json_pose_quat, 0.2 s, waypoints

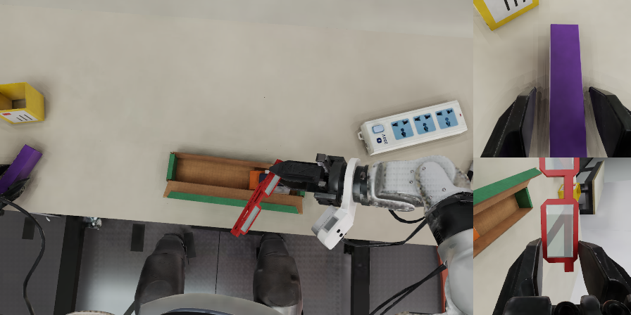R 249 -57 177, 5 91 -41, 17 40 90, 27. L 208 389 23, 65 -29 -70, -39 -92 3, 42. Camera 132 -12 852, 19 3 -98, 14 -99 0
{"right": {"position": [0.249, -0.057, 0.177], "rotation": [0.027, -0.085, -0.835, -0.543], "gripper": 0.027}, "left": {"position": [0.208, 0.389, 0.023], "rotation": [0.090, 0.906, -0.176, 0.374], "gripper": 0.042}}

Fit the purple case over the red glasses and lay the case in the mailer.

{"right": {"rotation": [0.027, -0.085, -0.835, -0.544], "gripper": 0.015}, "left": {"position": [0.207, 0.389, 0.021], "rotation": [0.093, 0.907, -0.174, 0.371], "gripper": 0.040}}
